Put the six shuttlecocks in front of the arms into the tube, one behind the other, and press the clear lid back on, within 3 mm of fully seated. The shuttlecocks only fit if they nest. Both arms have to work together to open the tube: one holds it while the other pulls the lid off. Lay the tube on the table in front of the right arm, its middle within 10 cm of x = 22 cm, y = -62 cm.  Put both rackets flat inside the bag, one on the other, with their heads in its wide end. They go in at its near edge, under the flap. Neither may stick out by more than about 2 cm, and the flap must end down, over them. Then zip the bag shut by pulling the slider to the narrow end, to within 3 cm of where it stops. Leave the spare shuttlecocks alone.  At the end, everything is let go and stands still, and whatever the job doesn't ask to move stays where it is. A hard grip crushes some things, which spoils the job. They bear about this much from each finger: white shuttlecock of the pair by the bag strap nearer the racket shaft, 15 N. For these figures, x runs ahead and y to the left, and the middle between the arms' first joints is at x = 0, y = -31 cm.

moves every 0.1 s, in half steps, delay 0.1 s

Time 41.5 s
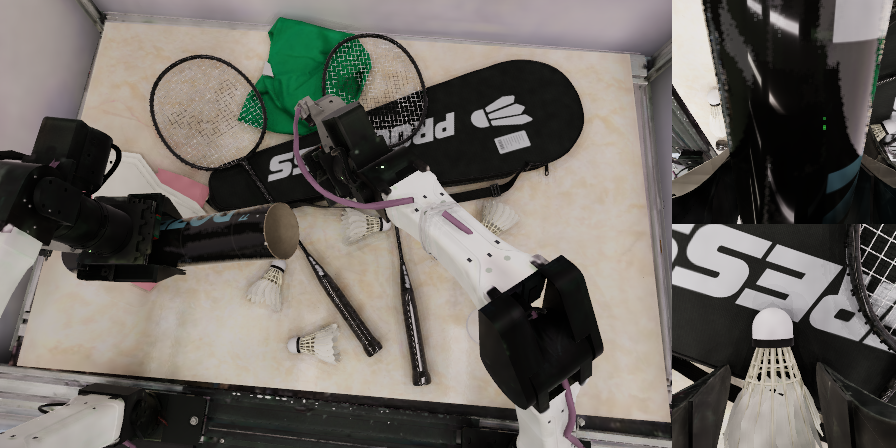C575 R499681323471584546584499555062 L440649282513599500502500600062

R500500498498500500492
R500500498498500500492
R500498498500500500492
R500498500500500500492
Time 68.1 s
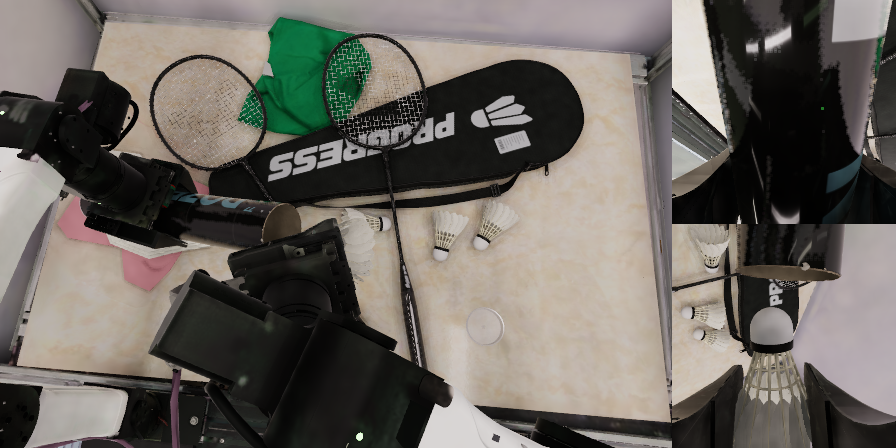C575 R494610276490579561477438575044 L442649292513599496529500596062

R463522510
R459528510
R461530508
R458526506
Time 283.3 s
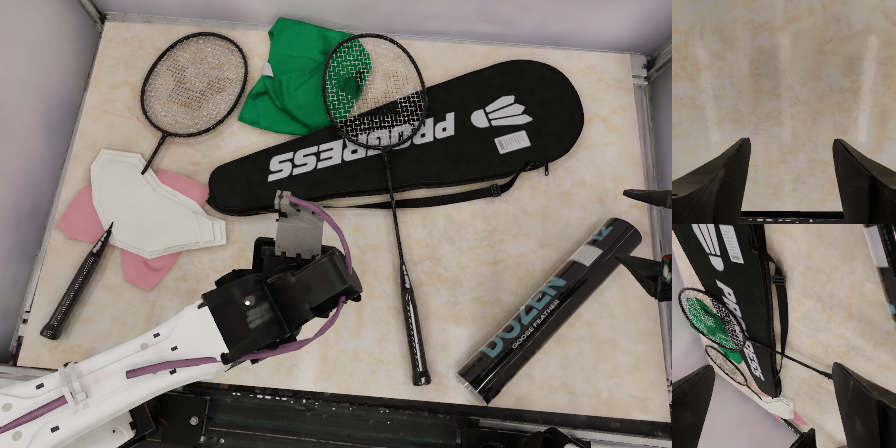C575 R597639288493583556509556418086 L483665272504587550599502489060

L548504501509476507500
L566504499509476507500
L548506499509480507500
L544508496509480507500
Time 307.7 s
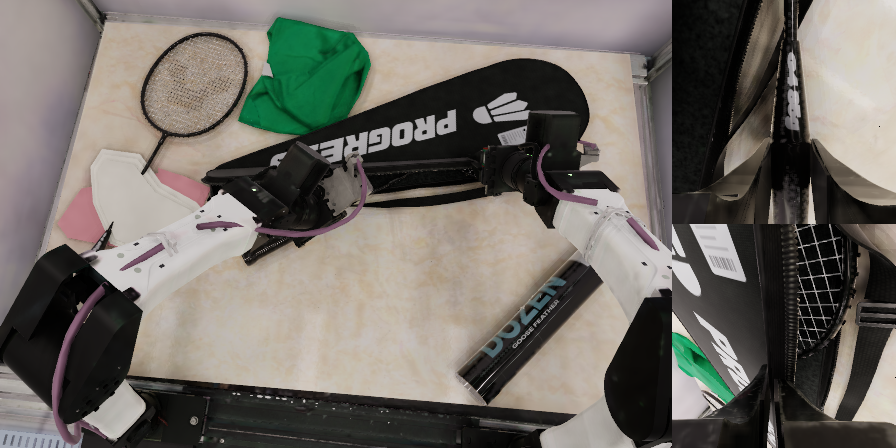C575 R560678330498584555505555417002 L488688302540589521548499413026

L533492529506492499490
L527492525506494499490
L523492524506494499490
L523492524506494499490
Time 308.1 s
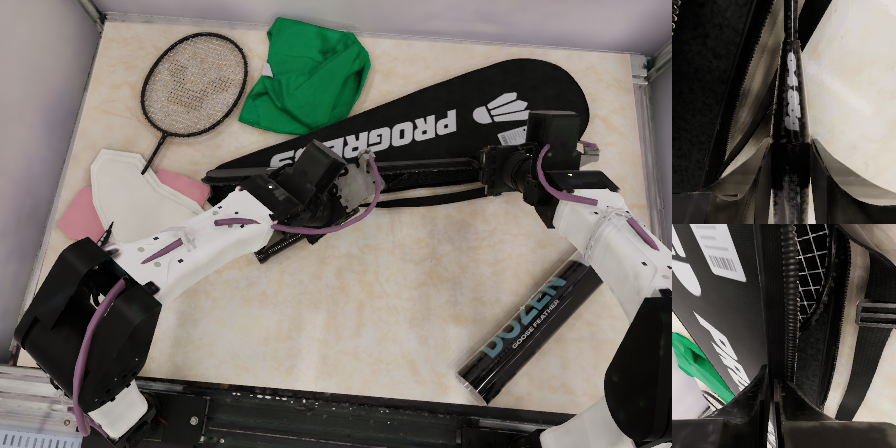C575 R560678330498584555505555417002 L493688303540589522550499413026

L523494524506494499490
L524494524506496499490
L520494522506496499490
L514492521506496499490
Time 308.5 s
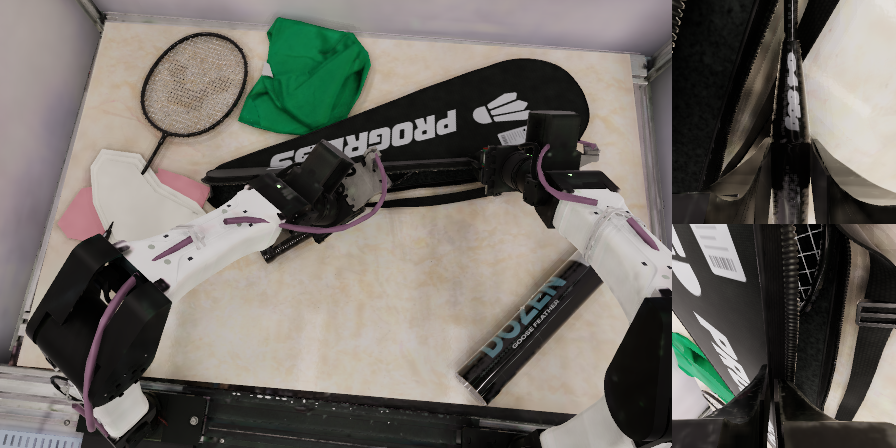C575 R560678330498584555505555417002 L495689304540589523551499414026

L510492519506496499490
L508492519506496499490
L508492519506496499490
L508492519506496499490
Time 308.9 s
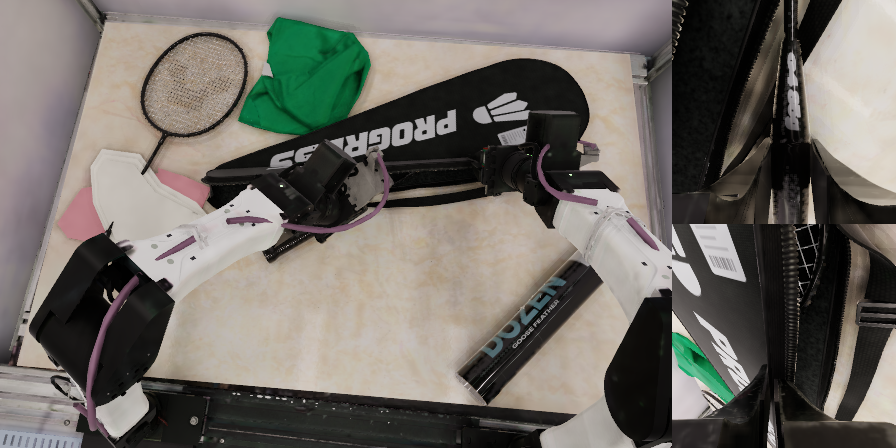C575 R560678330498584555505555417002 L496689304540589523551499414026

L508492517
L505492514
L505492510
L505494506
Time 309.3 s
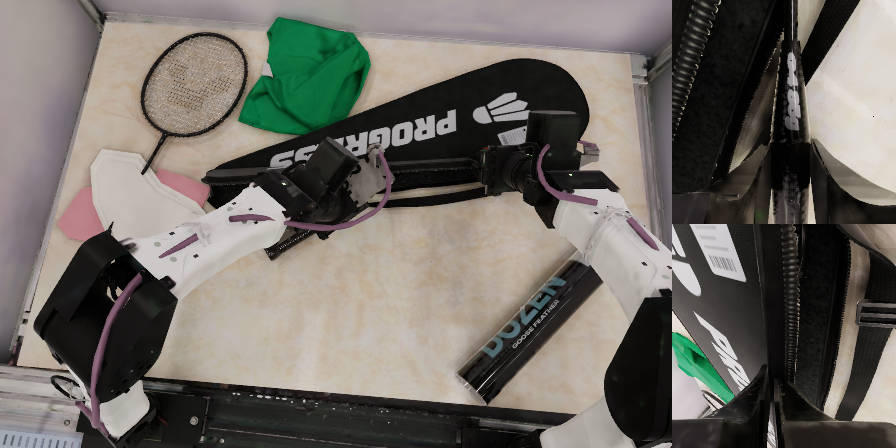C575 R560678330498584555505555417002 L496689306539589525552501415026

L502494504
L502496504
L500496502
L500498502
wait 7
L500498502500500500518
L500498502500500500518
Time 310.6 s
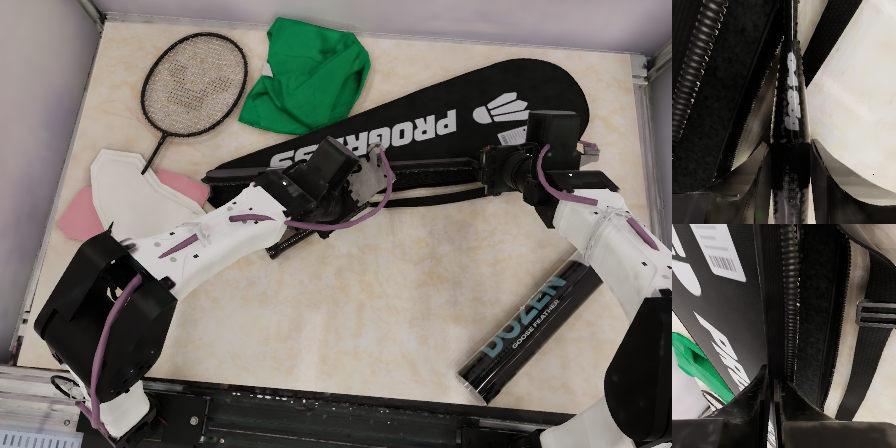C575 R560678330498584555505555417002 L497688306539588525552501415026

L502498502500502500517
hold
L498500496
L495502494
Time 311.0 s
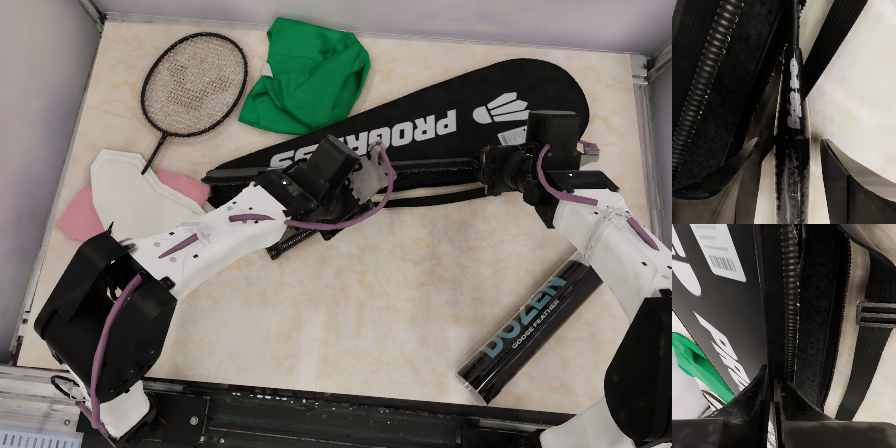C575 R560678330498584555505555417002 L498688307540588527552502415042

L495504492
L495504492
L495504492
L495476490
L497446488
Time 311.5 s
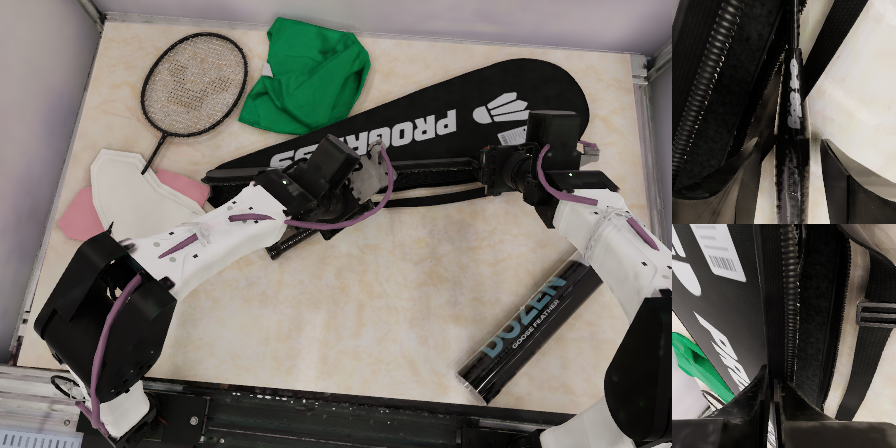C575 R560678330498584555505555417002 L497687307540588526552502415042

L487442475507504507500
L474444462515506511500
L461460448522510516500
L450480441524510522500
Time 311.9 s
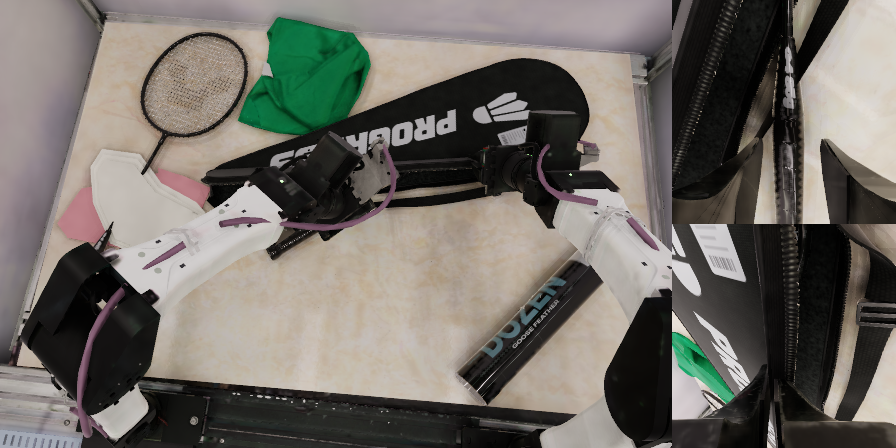C575 R560678330498584555505555417002 L496681305539588527551504414042

L444498447526510523500
L445504455528510523500
L448500463532510523500
L452494467534510521500
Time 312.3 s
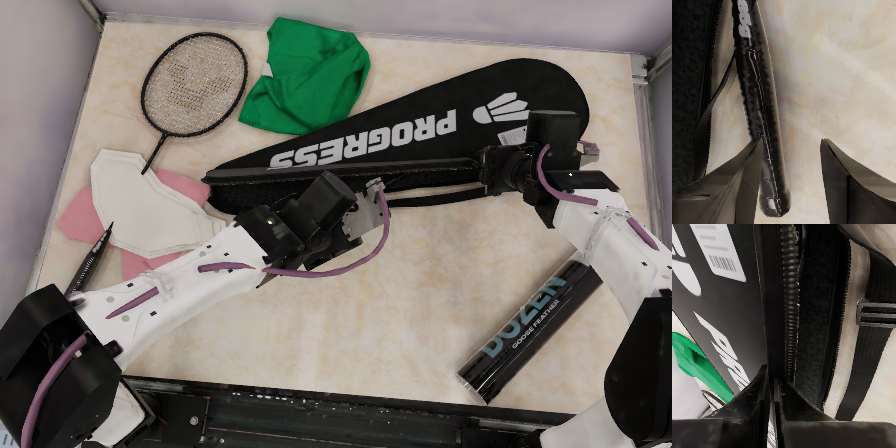C575 R560678330498584555505555417002 L489681294531590531543516411042

L457490472536508518500
L460492478532506515500
L464492486529504513500
L476492496523502508500
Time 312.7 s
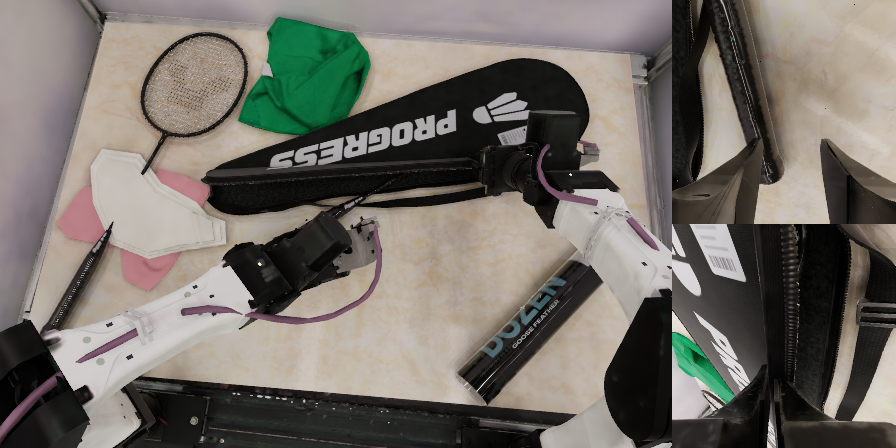C575 R560678330498584555505555417002 L483681287525588540535530411042

L478494496521502508500
L481494496519500506500
L479496492517500506500
L479496492517500506500
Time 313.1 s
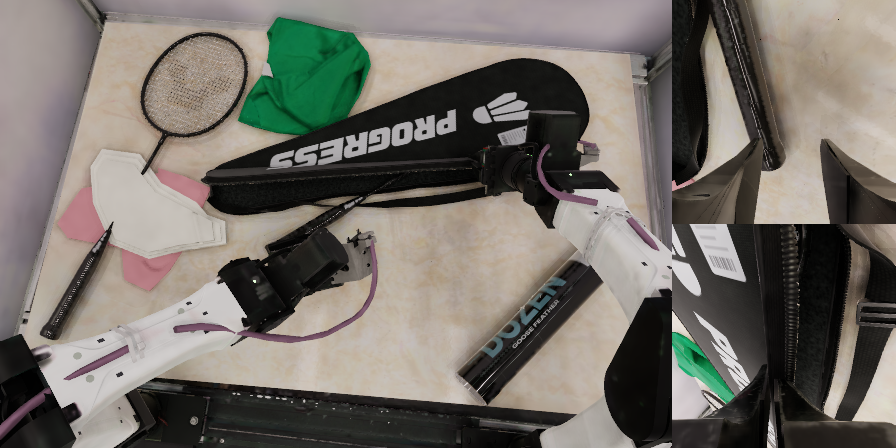C575 R560678330498584555505555417002 L481681285522587545532537413042

L479494492517502506500
L477496492517502506500
L481496494515500507500
L486496499512500503500
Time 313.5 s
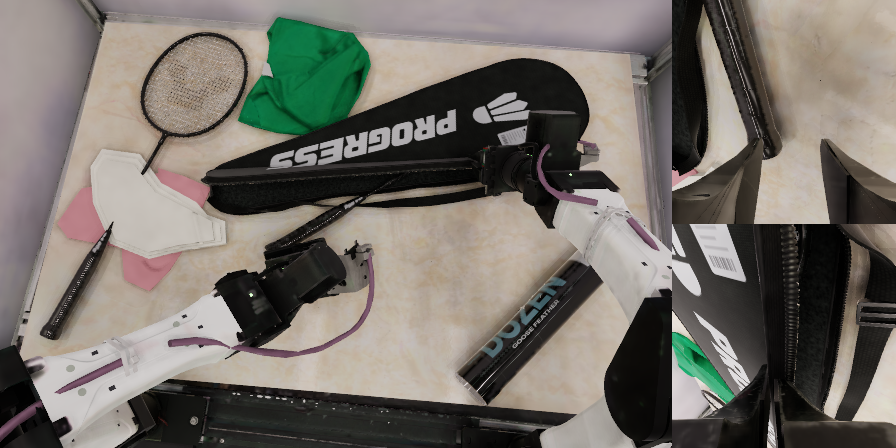C575 R560678330498584555505555417002 L479681283521585548529541414042

L488496503510498503500
L488496505508498501500
L488496503508498501500
L490496503508498501500
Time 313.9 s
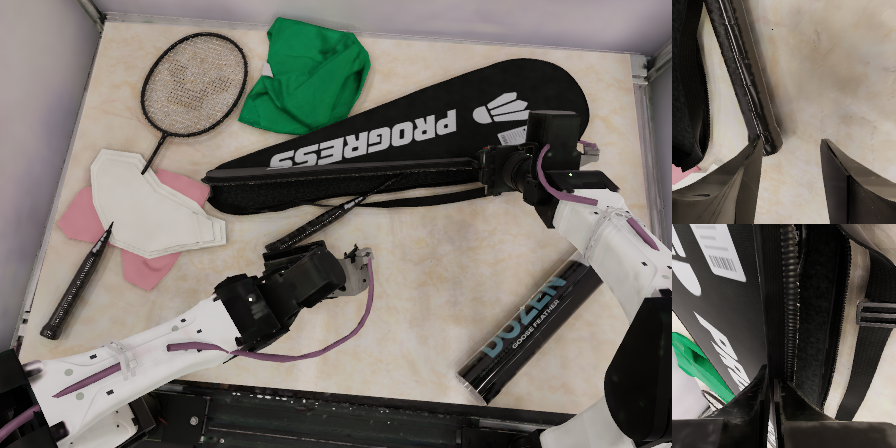C575 R560678330498584555505555417002 L478681283520585549529543414042

L490498503508498501500
L496498502
hold
hold
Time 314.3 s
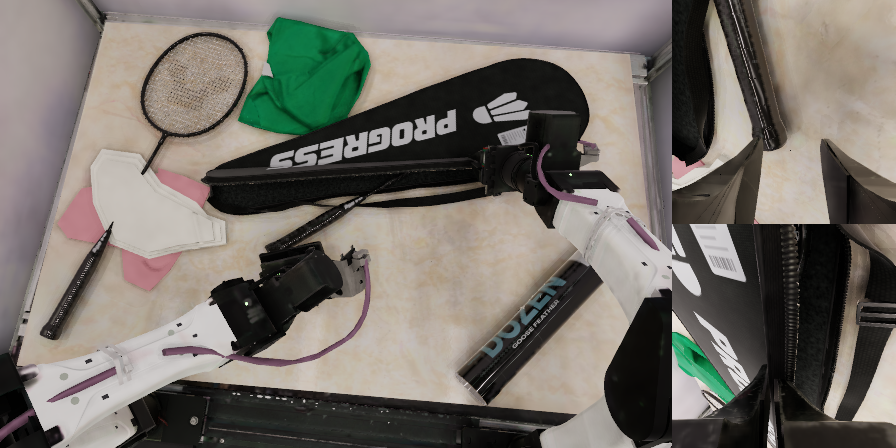C575 R560678330498584555505555417002 L477681283519583552529546416042

hold
L500500500498500500460
L500502498498500500460
L500500498498500500471
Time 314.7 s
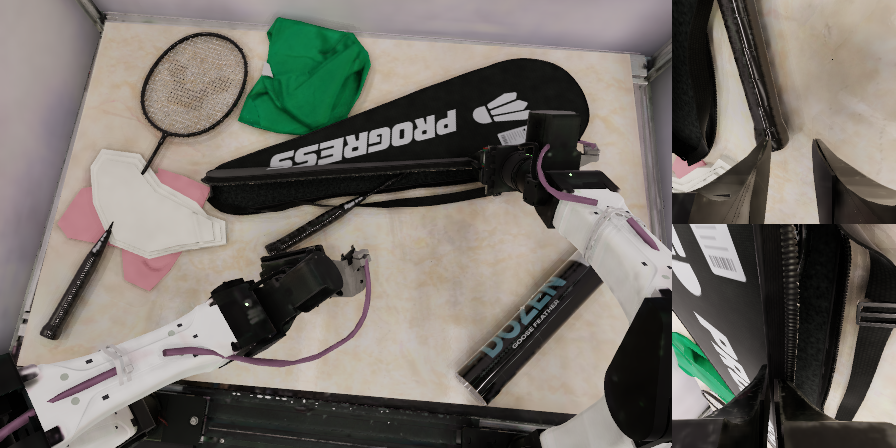C575 R560678330498584555505555417002 L477680283519583553529547417015

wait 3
L498518498
L498536498
L493546509
L488552521
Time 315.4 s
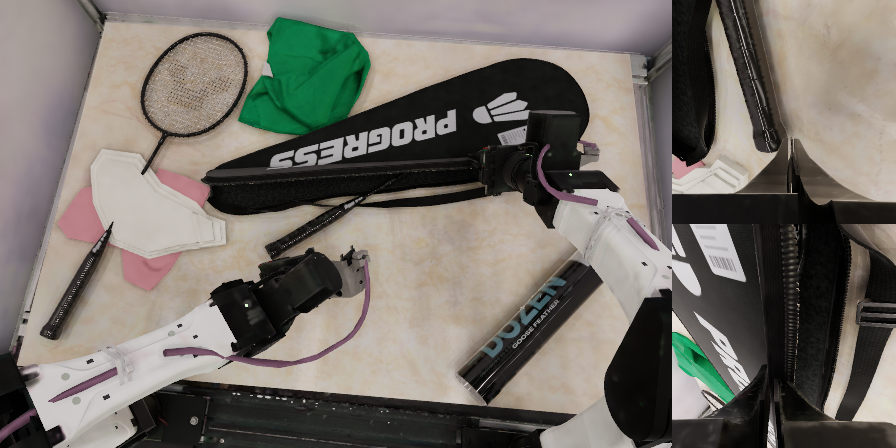C575 R560678330498584555505555417002 L477681283520582553529547417000

L484540542
L478528561
L477518569
L479514570
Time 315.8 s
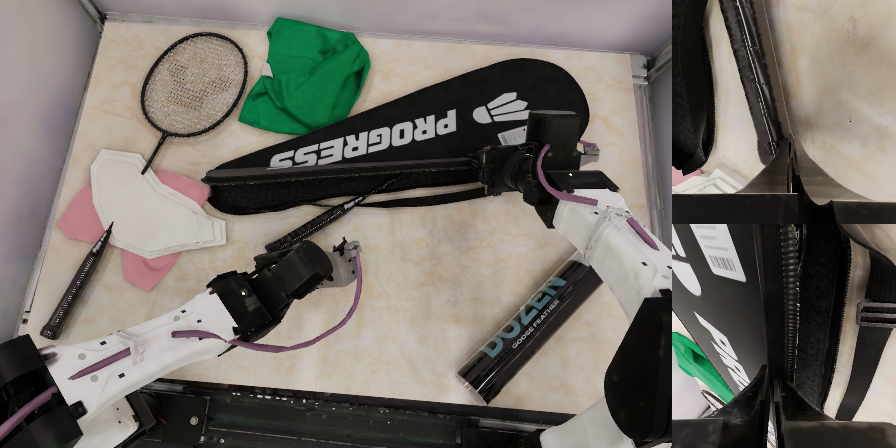C575 R560678330498584555505555417002 L473686288518583553530547417000

L485512572498506498500
L488506578500506498500
L494502577500508496500
L499502570500508496500
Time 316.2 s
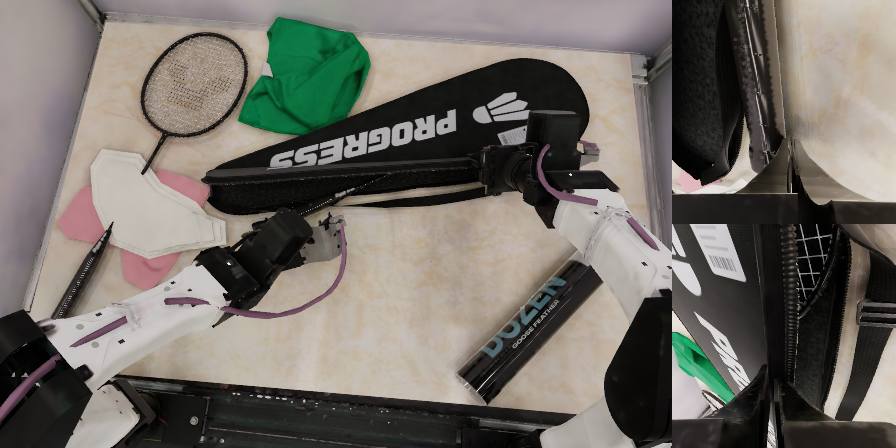C575 R560678330498583555505555417002 L468687298516583553531546417000

L505504550500508496500
L506506544500508496500
L506506538500506496500
L504506542500504496500
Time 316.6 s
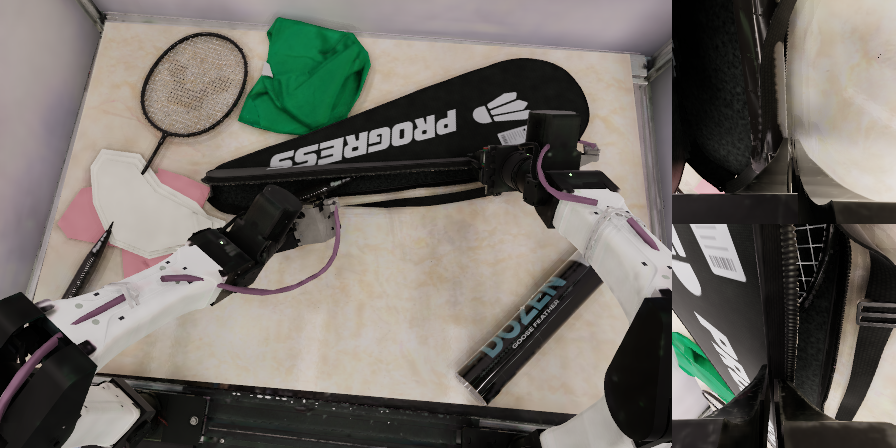C575 R560678330498583555505555417002 L466686304517583553529547417000

L506504536
L507506531
L507506527
L505506532
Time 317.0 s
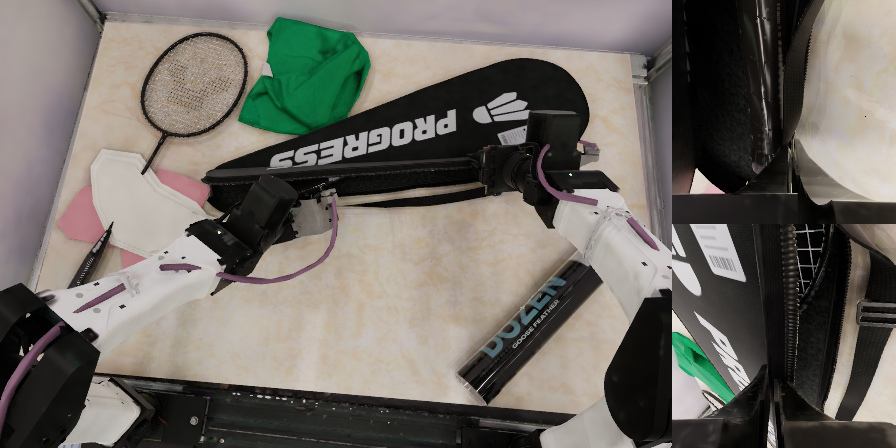C575 R560678330498583555505555417002 L465686308517583553529547416000

L503506534
L503506534
L507508527
L508508521
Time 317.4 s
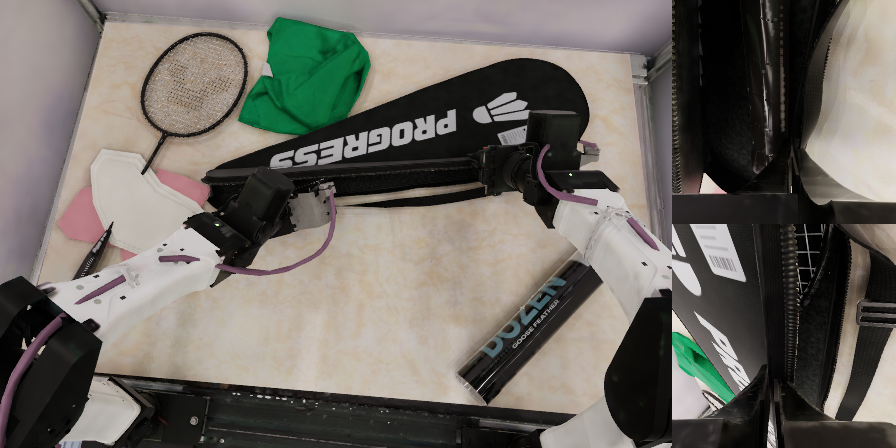C575 R560678330498583555505555417002 L464686311518583553529547417000

L510508517
L510508515
L510508515
L507506513
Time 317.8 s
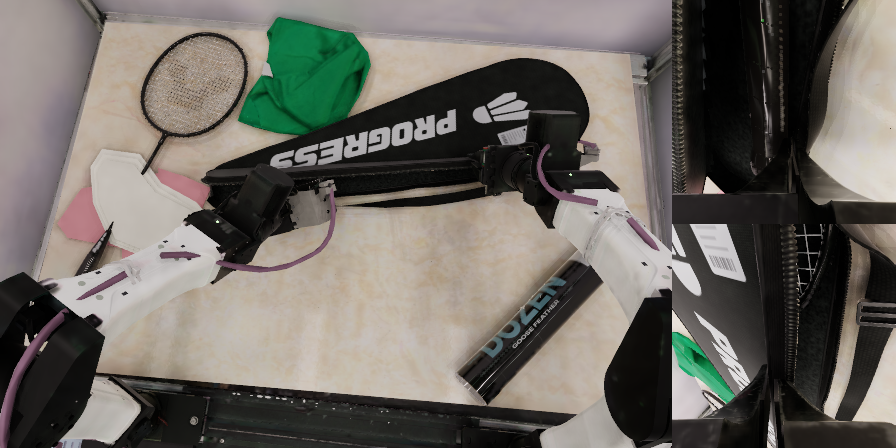C575 R560678330498583555505555417002 L465687312518583552529546416000

L505502510
L505498506
L502498502
L502498500
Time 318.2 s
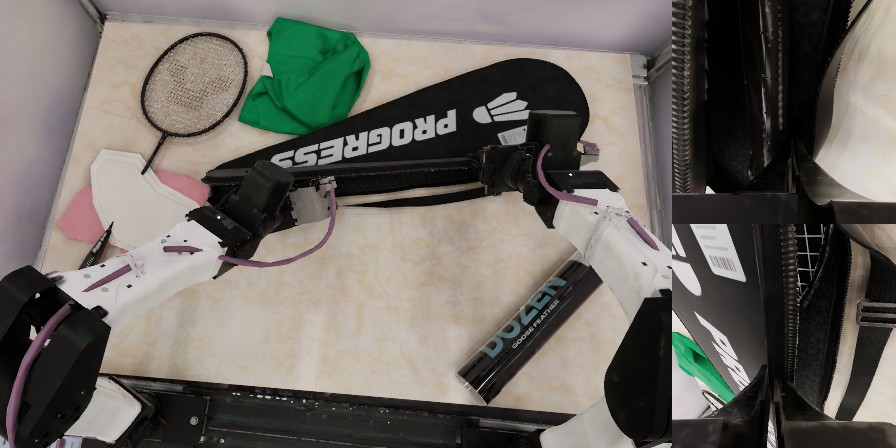C575 R560678330498583555505555417002 L465687313519583552529546416000

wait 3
L507488473
L517476446
L515476446
L510452421
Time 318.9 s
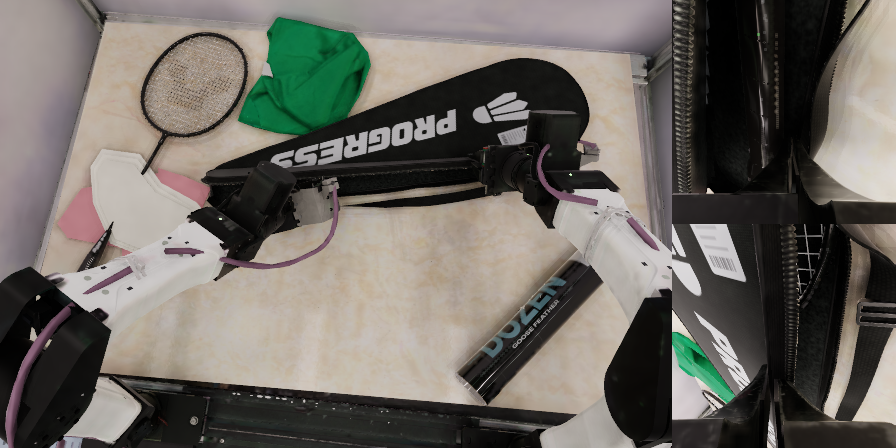C575 R560678330498583555505555417002 L468686311521583552528546416000

L497436406496492500500
L460442404492484499500
L431452411490478497500
L402474425486472497500
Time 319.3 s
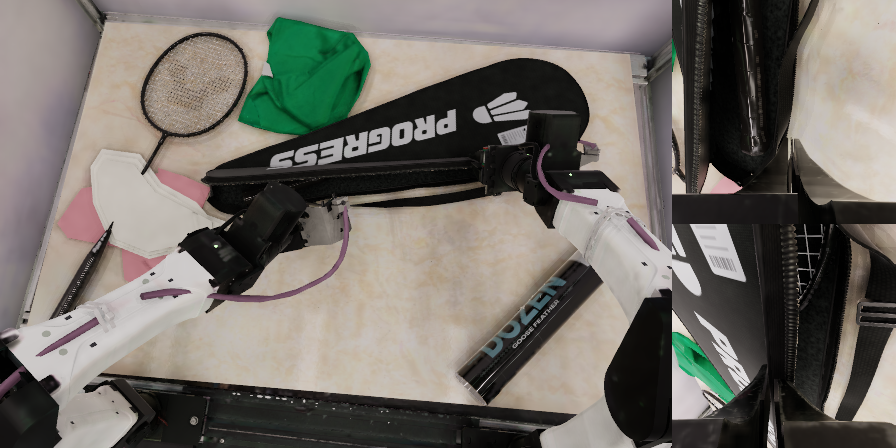C575 R560678330498583555505555417002 L471675302526580554529547416000

L387492433482468498500
L387498437481468496500
L391498437481470492500
L395498436481472490500
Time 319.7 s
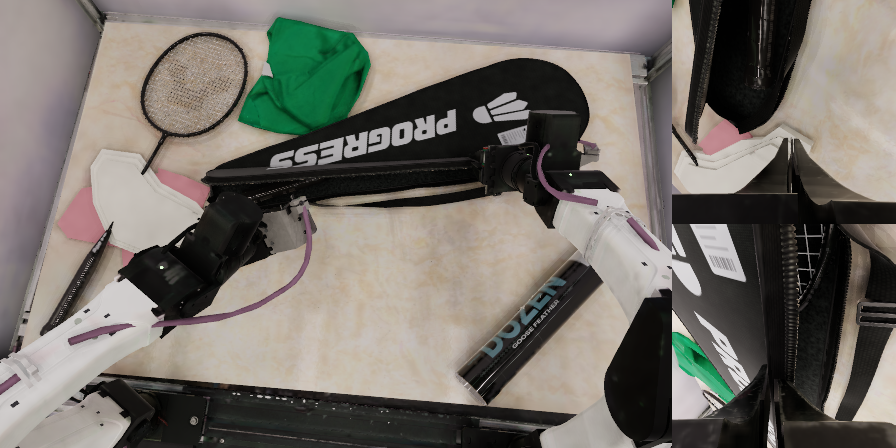C575 R560678330498583555505555417002 L457670296521580555542544420000

L399498436479474488500
L403502433479476488500
L405510433477478488500
L407516431475478486500
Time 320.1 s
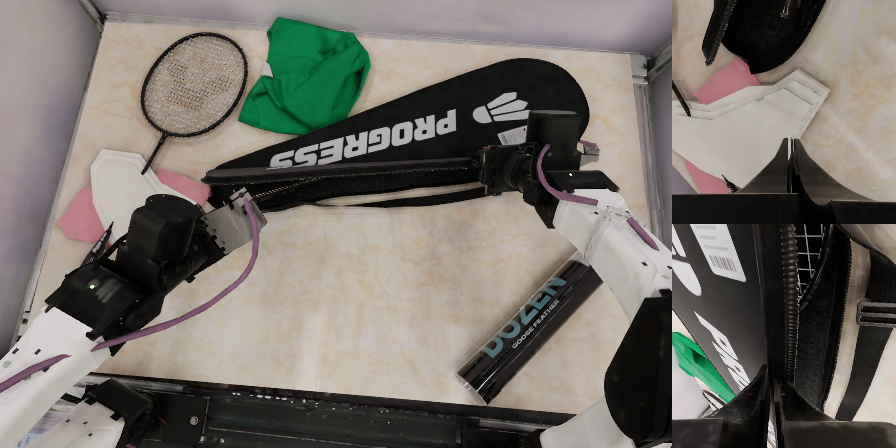C575 R560678330498583555505555417002 L442665292519580557556538427000

L409518435475480486500
L411522437475482486500
L416524440476486484500
L420526442476488482500
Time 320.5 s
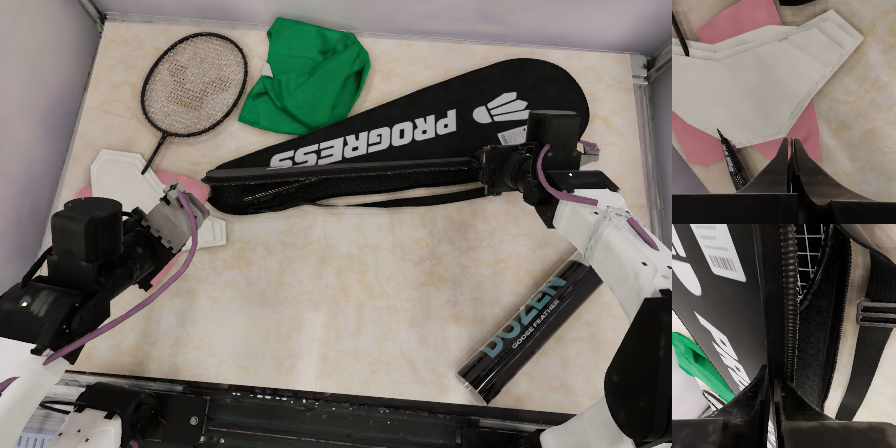C575 R560678330498583555505555417002 L426663288516581556570530436000

L424530445478488482500
L431530451478490480500
L433528458480492478500
L434528466481490476500
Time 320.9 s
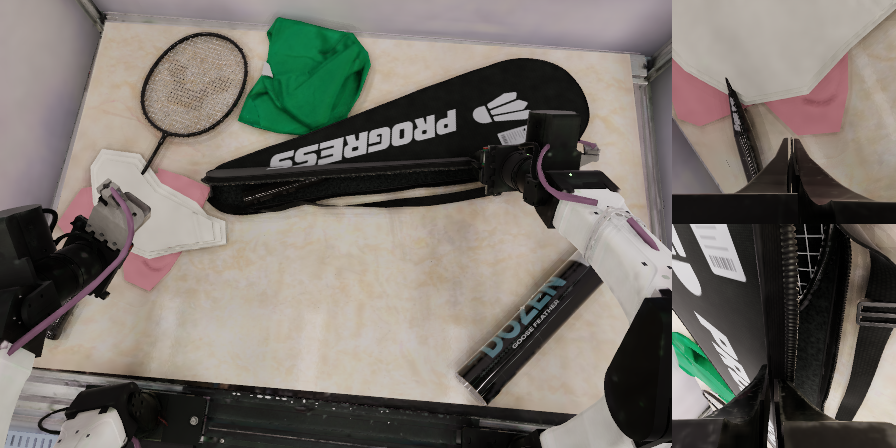C575 R560678330498583555505555417002 L409665283513584553581522445000

L435522476485490475500
L444514484490492477500
L468510485492498481500
L480508486492500483500
